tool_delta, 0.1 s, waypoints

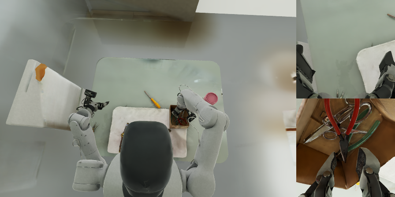R 221 1271 352, -8 98 -17, -77 -17 -61, 38. L -331 1116 417, 28 56 78, 94 -2 -33, 121. Camera 1336, 0 94 35, 100 0 0

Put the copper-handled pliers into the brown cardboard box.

R500501501500500500501
